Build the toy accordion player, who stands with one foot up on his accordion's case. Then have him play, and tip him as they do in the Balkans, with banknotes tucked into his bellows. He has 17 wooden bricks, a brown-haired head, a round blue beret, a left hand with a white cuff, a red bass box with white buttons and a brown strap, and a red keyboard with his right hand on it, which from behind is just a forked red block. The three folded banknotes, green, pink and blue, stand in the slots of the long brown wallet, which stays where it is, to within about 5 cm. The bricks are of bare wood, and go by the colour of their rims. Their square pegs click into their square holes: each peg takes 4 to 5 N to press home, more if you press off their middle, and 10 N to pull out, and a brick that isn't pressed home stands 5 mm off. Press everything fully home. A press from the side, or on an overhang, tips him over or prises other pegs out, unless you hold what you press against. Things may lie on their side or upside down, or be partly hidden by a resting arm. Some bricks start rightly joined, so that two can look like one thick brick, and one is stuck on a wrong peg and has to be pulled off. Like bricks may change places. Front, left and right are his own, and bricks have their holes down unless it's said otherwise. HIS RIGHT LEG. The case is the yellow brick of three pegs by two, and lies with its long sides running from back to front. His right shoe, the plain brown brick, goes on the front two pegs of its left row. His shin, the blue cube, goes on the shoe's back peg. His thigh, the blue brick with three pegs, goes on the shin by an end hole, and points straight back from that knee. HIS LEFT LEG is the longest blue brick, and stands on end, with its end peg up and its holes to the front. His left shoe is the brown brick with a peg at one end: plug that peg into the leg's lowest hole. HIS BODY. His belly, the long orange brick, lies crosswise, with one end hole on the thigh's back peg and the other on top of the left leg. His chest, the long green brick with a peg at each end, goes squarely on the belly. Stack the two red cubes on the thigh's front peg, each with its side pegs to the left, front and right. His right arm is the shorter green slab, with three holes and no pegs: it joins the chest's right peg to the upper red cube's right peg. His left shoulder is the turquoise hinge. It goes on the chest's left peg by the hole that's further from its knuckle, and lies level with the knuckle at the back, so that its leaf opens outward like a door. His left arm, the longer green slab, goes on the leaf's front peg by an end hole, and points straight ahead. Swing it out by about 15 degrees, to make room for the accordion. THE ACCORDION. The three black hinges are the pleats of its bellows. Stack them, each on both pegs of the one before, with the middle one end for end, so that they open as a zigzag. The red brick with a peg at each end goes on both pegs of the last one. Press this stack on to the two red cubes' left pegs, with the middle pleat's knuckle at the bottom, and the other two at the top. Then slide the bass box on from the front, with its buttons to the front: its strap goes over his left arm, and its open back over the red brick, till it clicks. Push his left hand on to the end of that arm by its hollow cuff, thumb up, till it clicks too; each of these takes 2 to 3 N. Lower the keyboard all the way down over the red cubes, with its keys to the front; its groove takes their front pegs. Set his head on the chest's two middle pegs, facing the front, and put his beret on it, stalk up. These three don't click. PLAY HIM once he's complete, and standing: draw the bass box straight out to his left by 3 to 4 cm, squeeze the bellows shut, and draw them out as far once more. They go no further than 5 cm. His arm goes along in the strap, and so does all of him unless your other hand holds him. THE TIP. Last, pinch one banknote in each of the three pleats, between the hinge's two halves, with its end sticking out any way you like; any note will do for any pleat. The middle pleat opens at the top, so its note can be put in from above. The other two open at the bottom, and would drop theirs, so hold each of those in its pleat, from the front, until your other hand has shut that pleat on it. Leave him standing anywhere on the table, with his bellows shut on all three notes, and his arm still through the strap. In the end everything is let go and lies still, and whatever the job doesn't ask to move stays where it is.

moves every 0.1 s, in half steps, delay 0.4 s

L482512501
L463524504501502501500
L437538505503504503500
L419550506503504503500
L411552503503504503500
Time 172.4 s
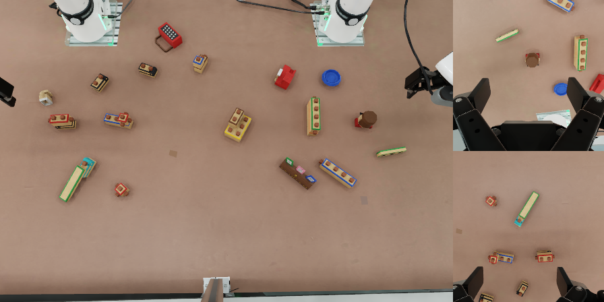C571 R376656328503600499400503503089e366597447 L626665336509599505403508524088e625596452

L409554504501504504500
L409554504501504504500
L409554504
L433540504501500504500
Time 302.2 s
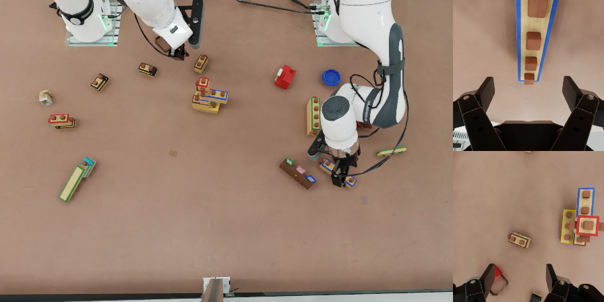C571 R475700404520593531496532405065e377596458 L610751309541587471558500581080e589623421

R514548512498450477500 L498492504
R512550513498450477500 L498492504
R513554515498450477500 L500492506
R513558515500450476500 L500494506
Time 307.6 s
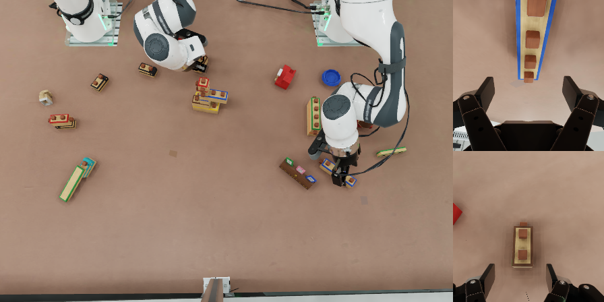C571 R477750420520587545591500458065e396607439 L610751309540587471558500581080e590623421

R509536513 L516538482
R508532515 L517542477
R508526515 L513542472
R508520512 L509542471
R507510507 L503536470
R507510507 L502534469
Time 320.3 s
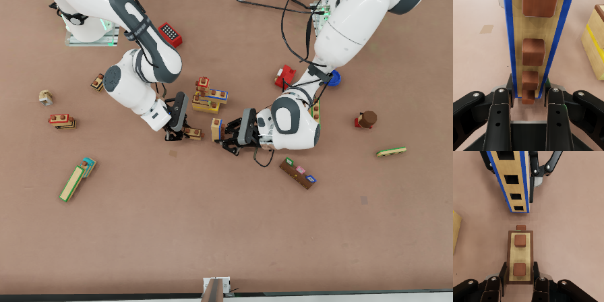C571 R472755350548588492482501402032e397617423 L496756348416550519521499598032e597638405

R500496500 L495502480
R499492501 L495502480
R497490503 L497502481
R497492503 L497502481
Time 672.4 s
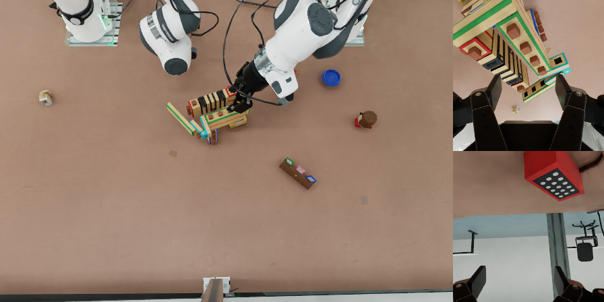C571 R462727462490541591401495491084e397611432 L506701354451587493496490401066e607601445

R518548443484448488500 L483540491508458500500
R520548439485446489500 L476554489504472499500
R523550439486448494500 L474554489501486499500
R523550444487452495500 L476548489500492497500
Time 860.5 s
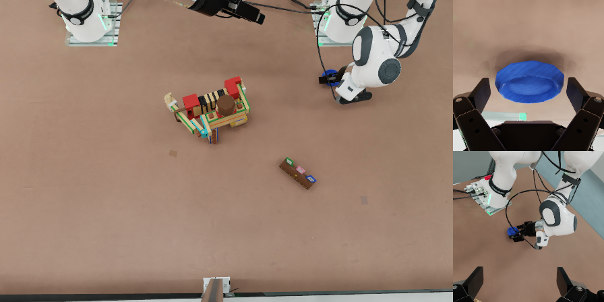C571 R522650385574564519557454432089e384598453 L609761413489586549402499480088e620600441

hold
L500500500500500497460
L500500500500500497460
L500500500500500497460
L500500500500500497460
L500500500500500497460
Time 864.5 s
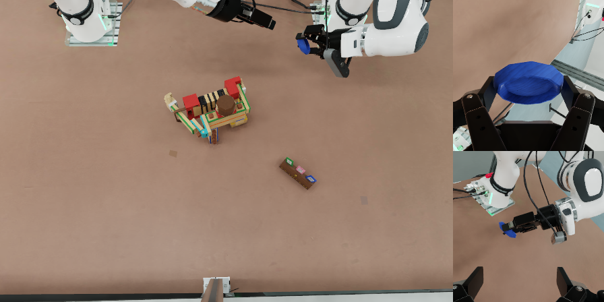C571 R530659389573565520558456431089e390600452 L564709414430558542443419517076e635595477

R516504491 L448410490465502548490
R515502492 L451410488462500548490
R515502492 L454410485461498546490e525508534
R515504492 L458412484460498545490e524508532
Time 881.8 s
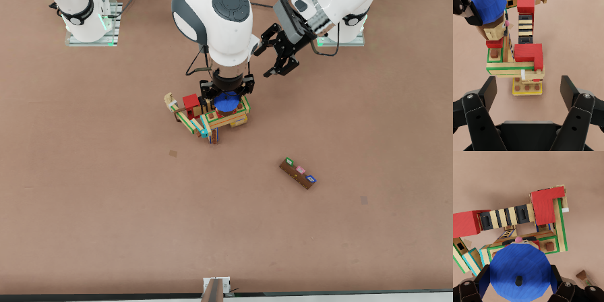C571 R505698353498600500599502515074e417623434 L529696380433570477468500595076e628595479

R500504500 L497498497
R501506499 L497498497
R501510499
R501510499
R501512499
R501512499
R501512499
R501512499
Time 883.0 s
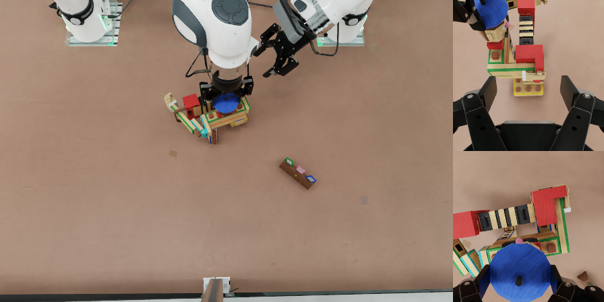C571 R505701353498600500599502515074e416623435 L528695380433570476468501595076e627595478

R500516500501500501490
R500520500
R500520500
R500520500
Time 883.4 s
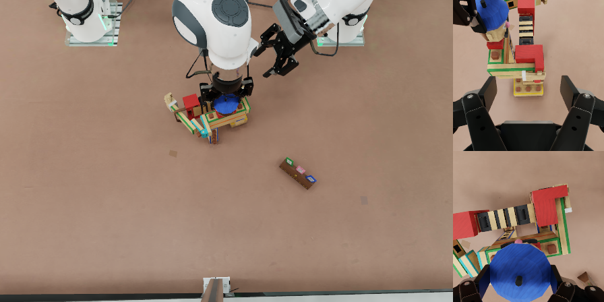C571 R505702353498600500599502515074e417623435 L528695380433570476468501595076e627595478

R500514500
R501510499
R501510499
R501510499
R501510499
R501510499
R501510499
R501510499
R501510499
R501510499
R501510499501500501514
R501510499501500501514
R501510499501500501514
R501508499501500501509
hold
R504492499
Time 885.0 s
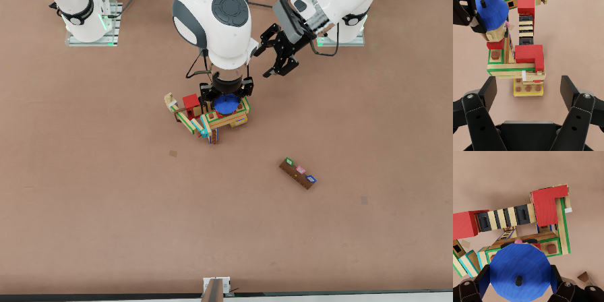C571 R505702353498600500599502515079e417623435 L528695380433570476468501595076e627595478

R504488496
R504486496
R504486496
R504486496
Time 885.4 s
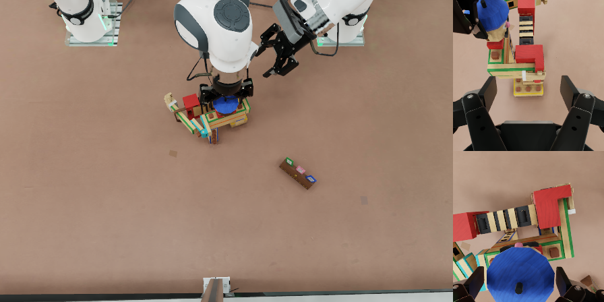C571 R504705354497600501599503515087e417624434 L528695380433570476468501595076e627595478

R504486496
R504466496
R504446496
R500422500
R497406503
R497412506
R472430517493496495500
R448452529486492494500
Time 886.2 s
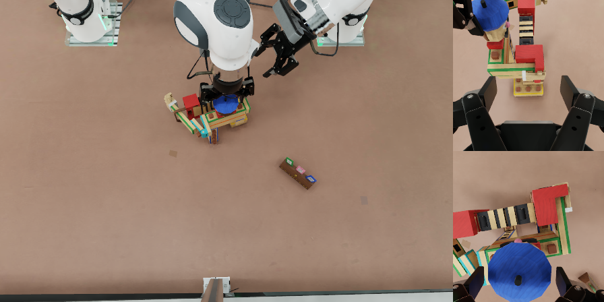C571 R505700353497600500599503516087e417624434 L528695380433570476468501595076e627595478

R434470541486490494500
R415496561486486494500 L494490500
R403514572486484491500 L489478497
R394528574485484489500 L483468496
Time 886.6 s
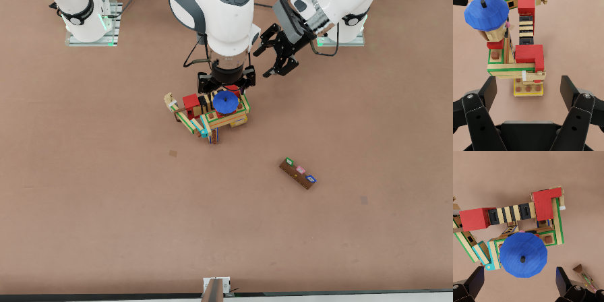C571 R504688352498600496599502517087e413620436 L528695380433570476468501595076e627595478

R387540575485484489500 L472492493
R387544575485484489500 L464520490
R390544572485484489500 L458546487501496499500
R412554558489488491469 L455570484
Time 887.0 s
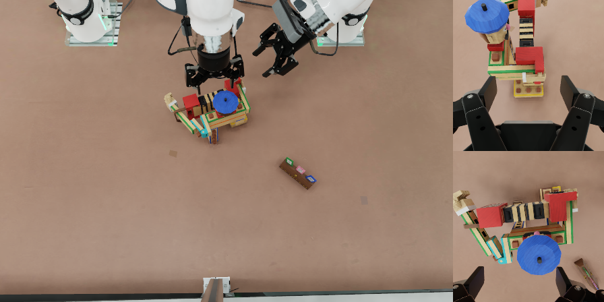C571 R495686356502599486597501523087e402608444 L527694380432569476468502595076e627595478

R434560543493492490469 L456580481
R456560529495496491470 L463578480
R472546517497498494488 L473556479
R483538508 L474542480
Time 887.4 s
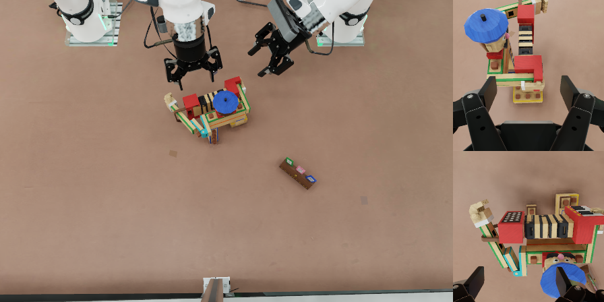C571 R481692363506597477595501532086e388600451 L523696379431568475467501594076e624595475

R490530504 L474530483
R493526498 L475524485
R494528497 L476522489
R496526496 L482518489
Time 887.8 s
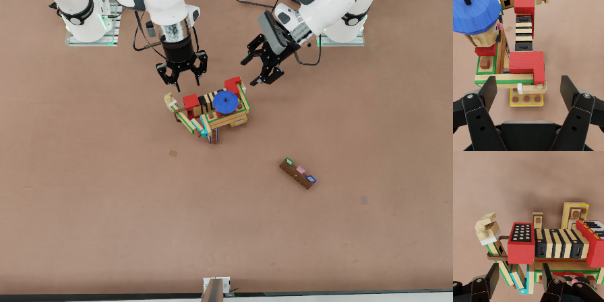C571 R477700365509597476594500535056e382598454 L519706378432569475467501594076e617595466

R497526494 L483518491
R497526494 L483516491
R497528494 L482518489
R497528494 L481518491
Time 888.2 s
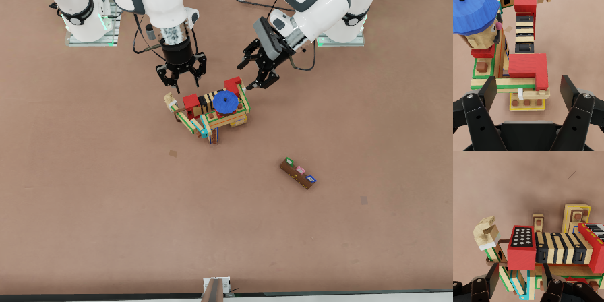C571 R477703366509597476594500535056e383598453 L516708377432569475467501594076e614596463

R497524494 L483516491
R496518496 L489512491
R494512497 L493508493
R494510497 L495506494
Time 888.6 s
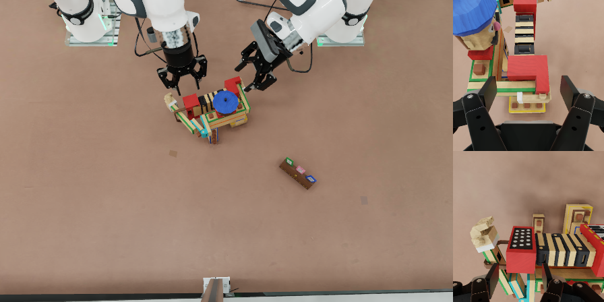C571 R477705365509597476594500535056e384598453 L514710376432569475467501594076e612596461

R494508497 L495504494
R496508498 L496504496
R496508498 L496504496
R496508498 L496504496
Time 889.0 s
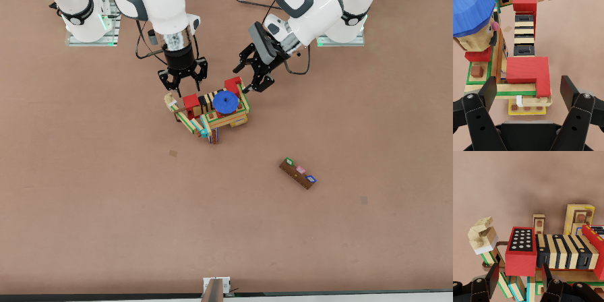C571 R477706365509597475594500535056e385599452 L513711376432569475467501594076e611597459

R496508498 L496504496
R496508498 L496504496
R496508501 L496504496
R497508503 L496504496
R500504506 L496504496
R503502506 L496504496
R504500507 L497504497
R504500507
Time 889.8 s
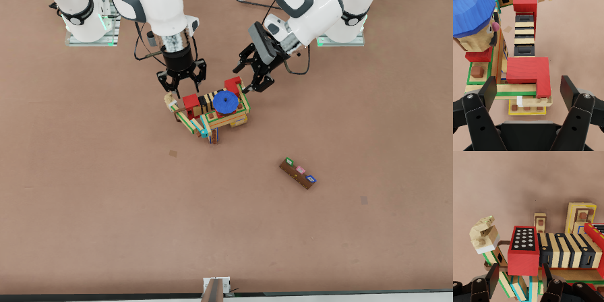C571 R476707364509596475594500535056e385599452 L513711375432569475467501594076e611597459

R504500507
R504500507
R504500507
R504500507
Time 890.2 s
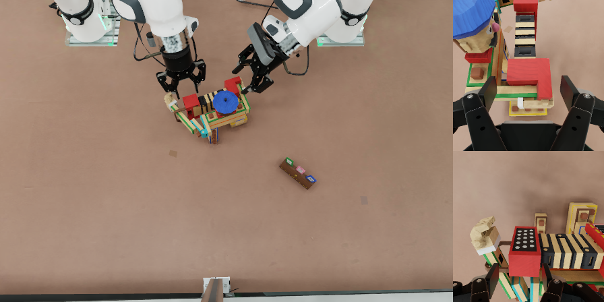C571 R476707364509596475594500535056e385599452 L513712375433570475467501594076e610597459

R503500506
hold
hold
hold
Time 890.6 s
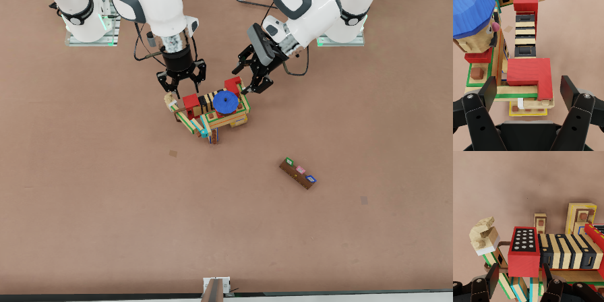C571 R476707364510596475594499534056e385599452 L513712375433570475467501594076e610597458

hold
R499510499 L493506498501500499500
R500520497500502500500 L486510496
R500522497 L485512495500502497500
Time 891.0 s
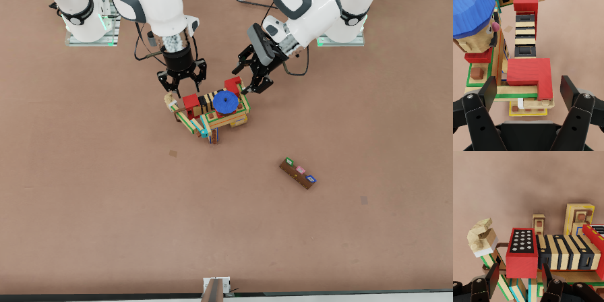C571 R476708364510597476594499534056e385599452 L513712375433570475467501594076e610597458

R503524494 L483518494
R505524493 L482520492
R505524490 L483522491
R505522490 L485518492
R505522490 L485518492
R505522490 L485516492
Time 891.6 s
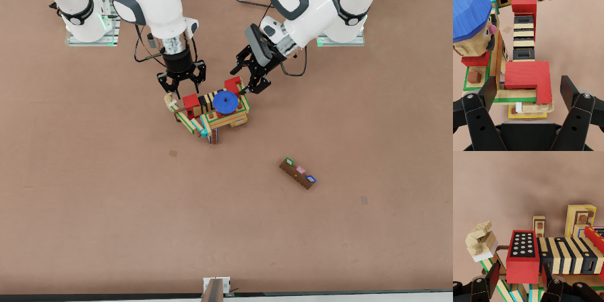C571 R476710365510597476594498534056e385599452 L511713375433570476467502595076e609598457

R505518490 L488514492
R503514492 L492510494
R503508492 L493508495
R502506493 L497504497
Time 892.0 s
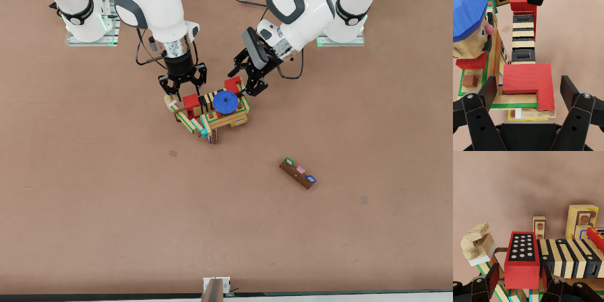C571 R477713364510597476594498534056e387600451 L509715374433570476468502595076e607598455

R502504493 L497504497
R502504493 L499502499
R502504493 L499502499
R502504493 L499502499
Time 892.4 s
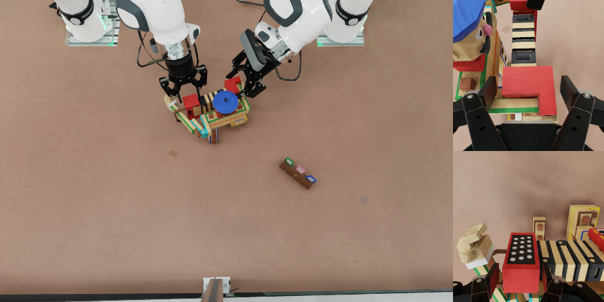C571 R477714364510597476594498533056e388600451 L508716373433570476468502595076e606599453

R502504493 L499502499
R502502493 L499502499
R502500493 L499504499
R503498494 L499504499
R504498496
R506498497
R506498497
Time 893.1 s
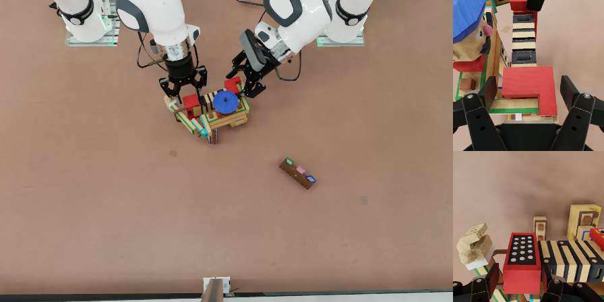C571 R476715363510597476594499533056e388600451 L508716373433570476468502595076e605599453

R506498497
R506498497
R506498497
R504498499
R504498499
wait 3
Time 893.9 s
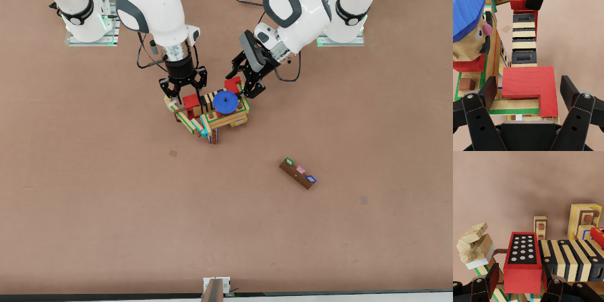C571 R477715363510596476594499533056e389600450 L508716373433570476468502595076e605599453

hold
R500500500500500500460 L500500500500500500460
R499502499500500500460 L500500500500500500460
R499502499500500500460 L500500500500500500460
R499502499500500500460 L500500500500500500460
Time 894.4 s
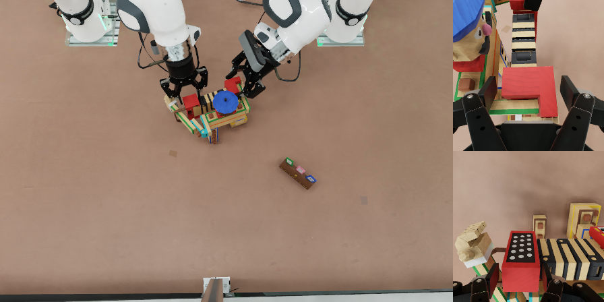C571 R477715363510596476594498533056e389600450 L508716373433570476468502595076e605599453

R500500500500500500460 L501500499500500500460
R500500500500500500460 L501500499500500500460
R502498493 L498500504501500501460
R503496489499498501490 L497502508
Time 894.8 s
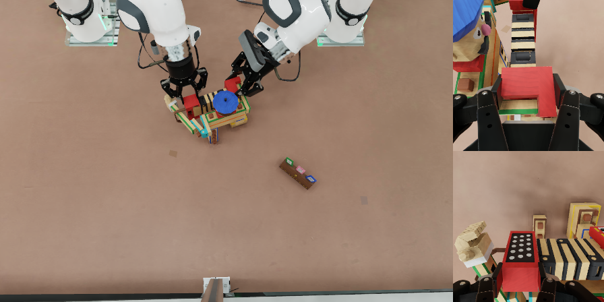C571 R477715363510596476594498533045e389600450 L508716373433571476468502595057e605599453

R506494483497496503490 L492502512501502501490
R508494482497494503490 L491502517501504501490
R509492481496494504490 L489502521503506500490
R508490479496494504490 L486502523503506500490
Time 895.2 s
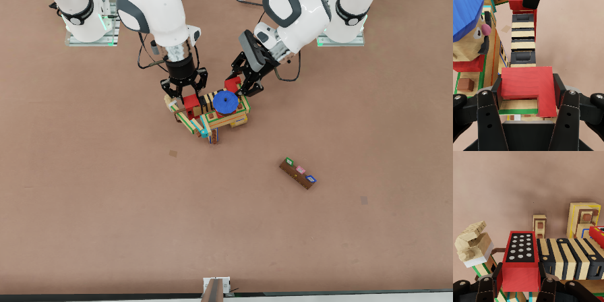C571 R477714362510596475594498533045e389600450 L508716373433570476467502594057e605599453

R510490478496496504490 L486504526503508500490
R510490478496496501490 L483504529504508502490
R511490479 L480502529503508503490
R514490482496498498490 L477500529503508503490
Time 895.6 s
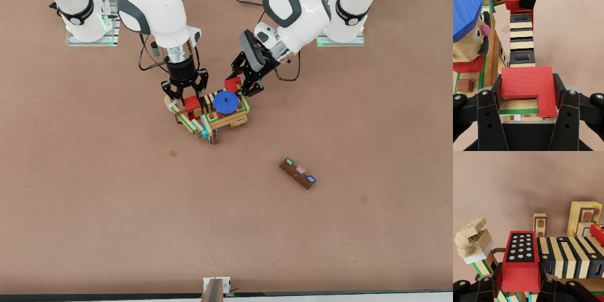C571 R478714361510596475593500536045e390601450 L508716373433570476467502594057e605599453

R516490488496500496490 L475498526503508503490
R520490492497502494490 L473494521503508503490
R521490497499502493490 L471492518501508504490
R524490503500502492490 L470490514501506504490
